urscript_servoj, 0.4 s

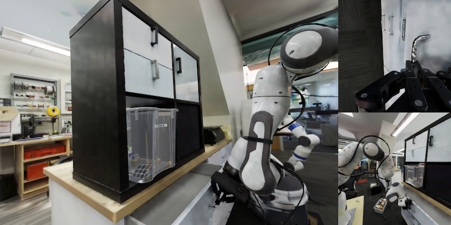R joints -14 40 1 -133 3 202 76, 582 -145 -113, 46 -12 -88, 88 -2 47, 8. Camera 376 518 284, 57 -82 4, -82 -57 -6
servoj([-0.2464, 0.6960, 0.0155, -2.3193, 0.0545, 3.5194, 1.3245])
rq_move(232)

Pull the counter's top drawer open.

servoj([-0.2883, 0.5857, 0.0164, -2.5590, 0.0375, 3.5850, 1.2991])
rq_move(255)
